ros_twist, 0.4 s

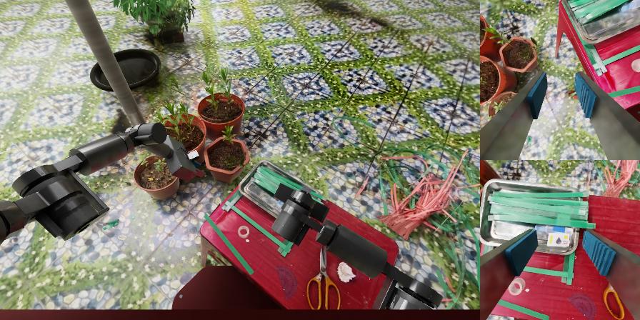R 392 -200 149, 38 -22 -90, -53 -85 -2, 57. L 541 153 138, 22 -43 -88, -89 -46 0, 35. Base. Camera 60 -1 857, 59 0 -81, 0 -100 0

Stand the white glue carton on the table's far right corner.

right_twist: {linear: {x: 0.000, y: -0.008, z: -0.016}, angular: {x: -0.01, y: 0.02, z: -0.03}}
right_gripper: {position: 0.056}
left_twist: {linear: {x: 0.000, y: -0.003, z: -0.017}, angular: {x: 0.03, y: 0.00, z: -0.05}}
left_gripper: {position: 0.035}
cmd_vel: {linear: {x: 0.000, y: 0.000}, angular: {z: 0.000}}
